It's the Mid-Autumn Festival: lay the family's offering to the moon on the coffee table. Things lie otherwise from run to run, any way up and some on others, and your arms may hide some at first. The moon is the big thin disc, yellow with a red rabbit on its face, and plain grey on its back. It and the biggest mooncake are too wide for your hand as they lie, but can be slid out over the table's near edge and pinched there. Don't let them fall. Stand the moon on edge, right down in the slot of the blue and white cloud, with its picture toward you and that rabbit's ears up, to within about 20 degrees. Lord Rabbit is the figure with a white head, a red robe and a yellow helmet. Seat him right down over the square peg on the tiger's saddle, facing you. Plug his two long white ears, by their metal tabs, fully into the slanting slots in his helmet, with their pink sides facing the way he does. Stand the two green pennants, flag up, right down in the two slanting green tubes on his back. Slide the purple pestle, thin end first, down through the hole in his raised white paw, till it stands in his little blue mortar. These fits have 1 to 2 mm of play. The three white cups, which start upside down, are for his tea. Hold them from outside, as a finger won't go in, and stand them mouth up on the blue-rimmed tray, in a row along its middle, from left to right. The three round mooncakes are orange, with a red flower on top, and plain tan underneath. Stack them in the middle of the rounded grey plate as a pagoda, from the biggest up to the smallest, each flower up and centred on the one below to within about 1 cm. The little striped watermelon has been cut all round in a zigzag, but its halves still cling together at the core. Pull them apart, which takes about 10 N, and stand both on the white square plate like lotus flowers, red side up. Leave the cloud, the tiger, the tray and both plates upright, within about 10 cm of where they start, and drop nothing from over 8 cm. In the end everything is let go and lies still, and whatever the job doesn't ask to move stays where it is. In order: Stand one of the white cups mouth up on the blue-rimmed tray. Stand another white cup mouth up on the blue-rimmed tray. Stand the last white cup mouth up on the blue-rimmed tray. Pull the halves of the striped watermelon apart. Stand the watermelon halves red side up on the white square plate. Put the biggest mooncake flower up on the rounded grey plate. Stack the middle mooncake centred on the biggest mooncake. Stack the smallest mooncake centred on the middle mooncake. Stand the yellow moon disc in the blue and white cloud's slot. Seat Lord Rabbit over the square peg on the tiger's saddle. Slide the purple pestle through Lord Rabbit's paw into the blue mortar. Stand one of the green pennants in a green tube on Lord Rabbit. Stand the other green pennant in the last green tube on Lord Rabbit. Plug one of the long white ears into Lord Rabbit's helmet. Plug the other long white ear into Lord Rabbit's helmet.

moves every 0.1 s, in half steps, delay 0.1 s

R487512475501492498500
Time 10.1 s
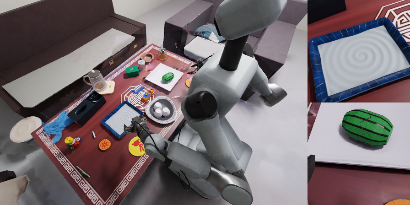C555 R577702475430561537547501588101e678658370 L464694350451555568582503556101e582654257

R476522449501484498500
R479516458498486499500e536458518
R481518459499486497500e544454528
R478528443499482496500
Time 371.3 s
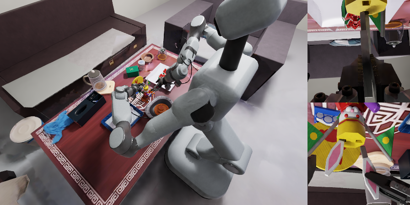C555 R498702427441577527458499409099e579614482 L483703437548543577415501552007e470646295

hold
hold
hold
hold
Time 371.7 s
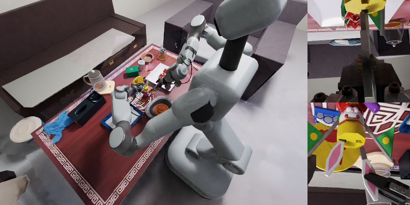C555 R499702427441577527458499409099e579613482 L482703437548543577415501553007e470646295

hold
L499504502502500501494
L499510502504502501494
L499510502
L500512500503500499494
L501512503
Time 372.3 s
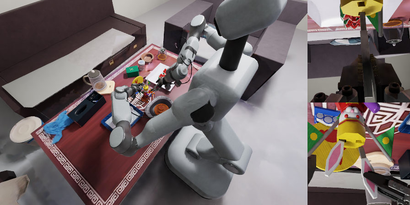C555 R499702427441577527458499409099e579613482 L482704438548541577415499553007e470647296

L500512500
L502508501
L502508501
L504508501
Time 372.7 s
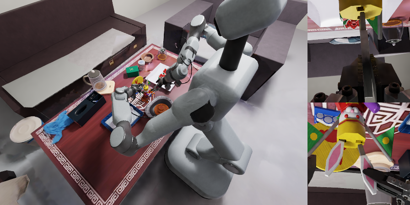C555 R499702427441577527458499409099e579613482 L482706438548541577415499553007e470647296

L502508501
L502508501
L502508501
L502508501
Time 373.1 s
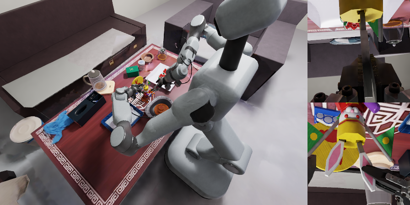C555 R499702427441577527458499409099e579613482 L482707438548541577415499553007e471648297

L502508501
L502512501
L504514501
L504514501
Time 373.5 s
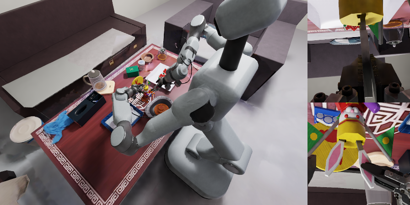C555 R499702427441577527458499409099e579613482 L482708439548541577415499553007e471649297

L504514501
L501512503
L502512501
L502508501
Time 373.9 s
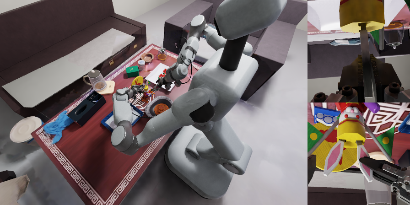C555 R499702427441577527458499409099e579613482 L483710439548541577415499553007e471649298

L502508501
L504508501
L502508501
L502508501
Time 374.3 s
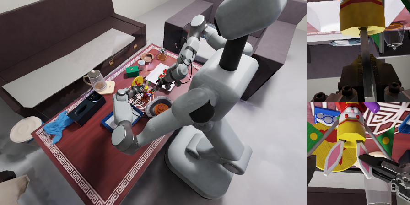C555 R499702427441577527458499409099e579613482 L483711439548541577415499553007e471650299

L502508501
L502508501
L500500500
hold
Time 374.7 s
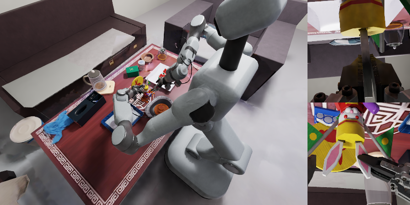C555 R499702427441577527458499409099e579613482 L483711440548540578415499553007e471650299

hold
hold
hold
L500502500500500500514
L500500500500500500509
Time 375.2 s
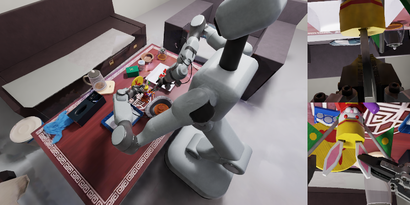C555 R499702427441577527458499409099e579613482 L483711440548541578415499553008e471650299

L500500500500500500507
hold
hold
hold
